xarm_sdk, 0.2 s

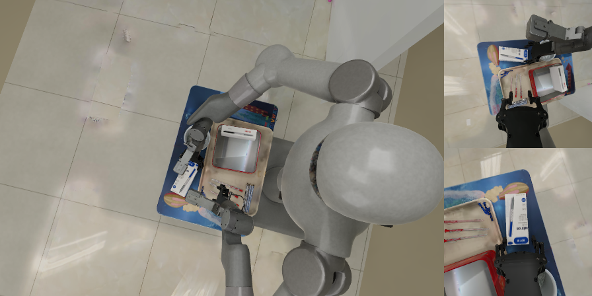R 410 34 53, 9 49 -87, 98 -18 0, 69. L 263 127 207, 32 -21 -92, -8 -98 20, 43. Camera 265 95 1348, 3 -12 -99, -96 -27 1
right.set_servo_cartesian([409.6, 34.4, 52.6, 179.9, -30.0, 79.6])
right.set_gripper_position(833)
left.set_servo_cartesian([263.1, 126.8, 206.8, 168.1, -19.1, -0.8])
left.set_gripper_position(521)

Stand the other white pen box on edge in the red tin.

right.set_servo_cartesian([407.9, 41.0, 41.9, 180.2, -30.0, 79.6])
right.set_gripper_position(850)
left.set_servo_cartesian([262.8, 126.9, 206.5, 168.1, -19.0, -0.7])
left.set_gripper_position(515)
